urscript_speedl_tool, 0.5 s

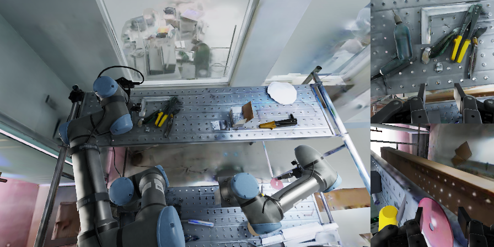R 758 1517 277, -79 59 -18, 57 81 14, 50. L -266 781 472, 1 96 28, 100 0 -5, 42. Camera 1531, 0 89 46, 100 0 0

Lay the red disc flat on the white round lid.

speedl(in_tool([-0.011, -0.004, 0.026, 0.03, -0.05, -0.03]), a=5) # right
rq_move(166) # right
speedl(in_tool([0.000, 0.000, 0.000, 0.00, 0.00, 0.00]), a=5) # left
rq_move(133) # left
